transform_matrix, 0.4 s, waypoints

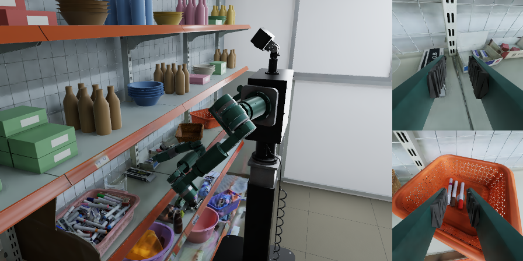R 459 -750 133, 81 -9 -58, -12 -99 -1, 28. L 503 145 103, 85 -21 -48, -22 -98 3, 30. Camera -225 1396 779, 35 -87 -34, -93 -37 0
right matrix: 0.572 -0.119 0.811 0.459 -0.075 -0.993 -0.092 -0.750 0.816 -0.008 -0.577 0.133; gripper: 0.028
left matrix: 0.471 -0.218 0.855 0.503 -0.079 -0.975 -0.205 0.145 0.879 0.029 -0.477 0.103; gripper: 0.030

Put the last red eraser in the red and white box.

right matrix: 0.572 -0.119 0.811 0.459 -0.076 -0.993 -0.092 -0.750 0.816 -0.009 -0.577 0.133
left matrix: 0.461 -0.098 0.882 0.487 0.011 -0.993 -0.116 0.236 0.887 0.063 -0.457 0.110; gripper: 0.034
